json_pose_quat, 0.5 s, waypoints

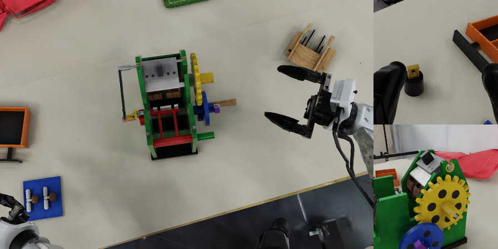R 317 -175 207, 55 83 11, 83 -55 -1, 81. L 274 374 109, 70 63 -33, 68 -73 5, 49. Camera 149 32 835, 24 -7 -97, -27 -96 0
{"right": {"position": [0.317, -0.175, 0.207], "rotation": [0.356, -0.591, -0.311, -0.654], "gripper": 0.081}, "left": {"position": [0.274, 0.374, 0.109], "rotation": [0.194, -0.754, -0.310, -0.546], "gripper": 0.049}}

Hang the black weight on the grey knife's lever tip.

{"right": {"position": [0.317, -0.174, 0.207], "rotation": [0.357, -0.591, -0.311, -0.653]}, "left": {"position": [0.266, 0.381, 0.075], "rotation": [0.228, -0.748, -0.336, -0.525]}}
